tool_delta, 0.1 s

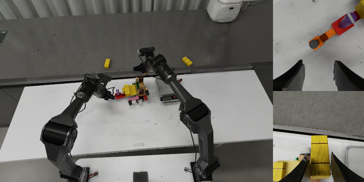R 39 712 596, -18 82 54, 97 4 26, 28. L -196 806 477, 3 95 31, 91 9 -40, 39. Camera 933, -1 85 53, 100 2 0

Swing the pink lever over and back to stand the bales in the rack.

R500470492495512499495 L512497511491506504501
